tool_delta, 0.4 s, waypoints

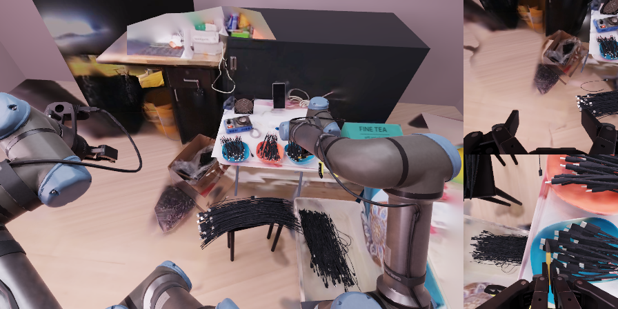R 356 873 795, 0 100 0, -16 0 99, 6. L -374 495 434, -5 87 49, 100 1 7, 88. Camera 921, 0 74 68, 100 0 0

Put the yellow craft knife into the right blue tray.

R500500508500500500494
